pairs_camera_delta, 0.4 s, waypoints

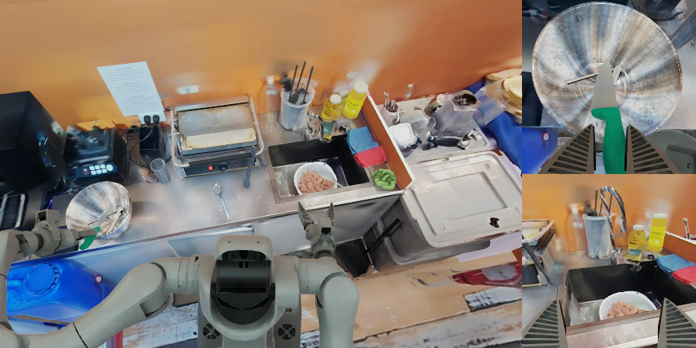R 217 124 1201, 1 -63 77, 100 3 0, 119. L -645 225 1124, 10 10 99, 96 -27 -7, 38. Camera 1450, 2 -51 -86

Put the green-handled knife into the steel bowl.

L: position x=-2 y=-1 z=+2 rotation rx=+0.2 ry=-0.5 rz=+0.3 grip=+22
